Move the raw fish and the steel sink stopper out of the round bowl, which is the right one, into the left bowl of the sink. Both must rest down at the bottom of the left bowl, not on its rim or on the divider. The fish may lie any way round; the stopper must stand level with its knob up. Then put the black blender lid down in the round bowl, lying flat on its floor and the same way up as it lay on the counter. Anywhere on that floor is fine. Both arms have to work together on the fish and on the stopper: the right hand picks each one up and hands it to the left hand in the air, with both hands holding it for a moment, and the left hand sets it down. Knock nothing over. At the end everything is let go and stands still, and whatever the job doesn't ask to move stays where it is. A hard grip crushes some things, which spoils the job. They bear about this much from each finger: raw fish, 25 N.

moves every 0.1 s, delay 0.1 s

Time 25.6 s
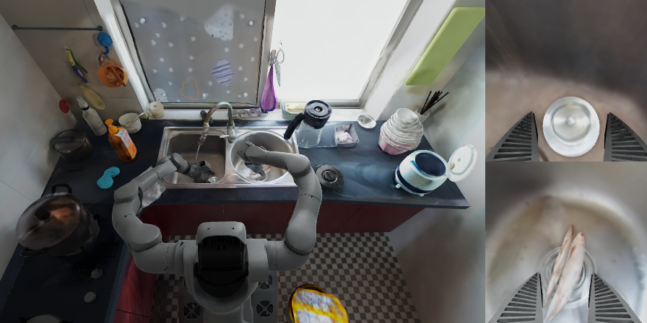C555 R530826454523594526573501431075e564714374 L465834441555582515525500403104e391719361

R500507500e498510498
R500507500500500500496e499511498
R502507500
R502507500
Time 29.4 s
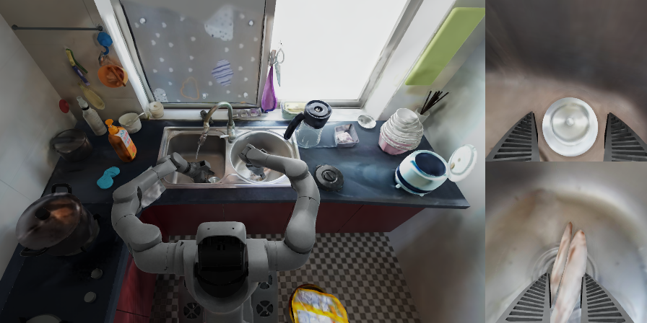C555 R532831454524594524572499431048e563719373 L464832441555582514525501403104e389718361

R501466504500491500500 L490473500
R503471500499487500500 L489473500
R504474499499484500500 L488473500
R504476500499481501500 L485472501500499499495
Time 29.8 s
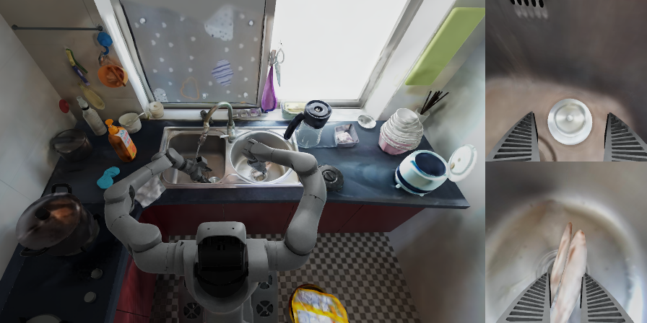C555 R533820453521594526581498442048e569709373 L461822440555582514525500403104e384712358

R504477500499481501500 L484472501501499498495e484492488
R505477499499481500500 L482472502501498498490e484493487
R504477498499481500500 L480478498499499499490
R503477498498481500500 L481478498499499499490
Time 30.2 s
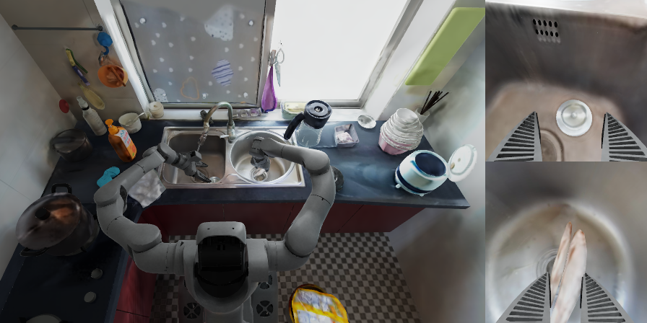C555 R534813452513595528594497466048e577702370 L455811440557581516526501403094e378708354

R503477498498480500500 L483472501501499498490
R503477499499480500500 L487471499501500498490
R502477498500481500500 L491471498500501498491
R499477498500481500500e505479496 L498470496500502498495
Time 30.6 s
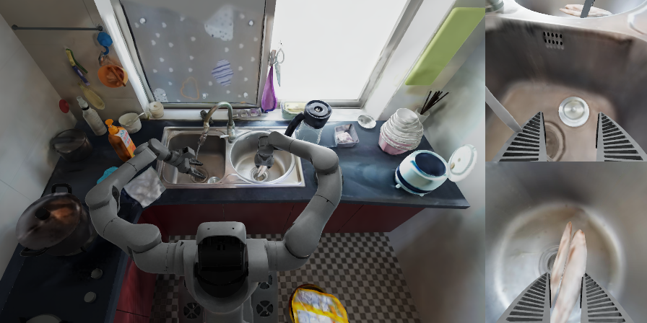C555 R535805450505596528600497494048e582695368 L449801439558580516525500403078e374704350

R497477498500481500500e503480497 L502469495501503499500
R495474501501481499500 L505469492501504499500
R495476500500481499500 L506469492500504499500
R493476499500481499500 L507470491500504499500
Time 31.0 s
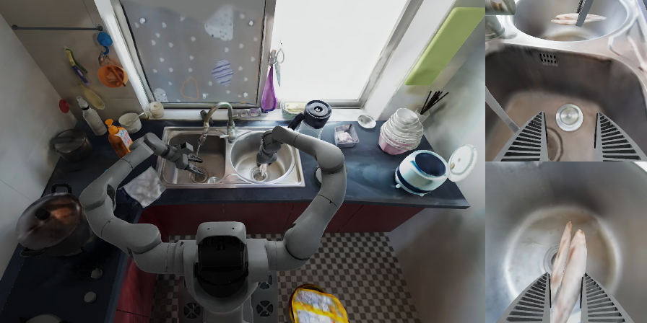C555 R534797449498596528598496521048e583689367 L451789437560579513520501402075e372699348

R494477498500481499500 L508469492500504499500
R493477498500481500500 L508470491500504499500
R494477497500481500500 L509470492501504499500
R495477497500481499500 L511472492502504499500
